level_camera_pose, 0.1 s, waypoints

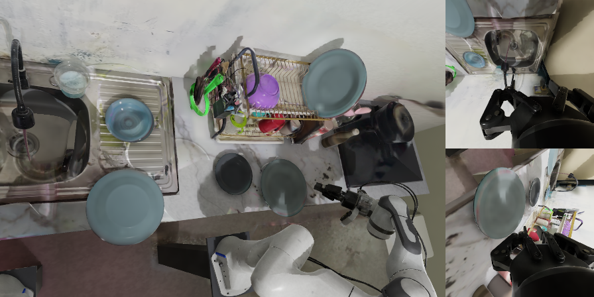R 947 937 211, -72 54 43, -54 -83 14, 32. L -264 704 163, -7 87 48, -99 -1 -13, 87. Camera 1100, 43 85 29, 89 -45 0
R737734303428554543446417514032 L434676291493587548401499487087

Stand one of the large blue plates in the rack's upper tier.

R746740301429557542441420509033
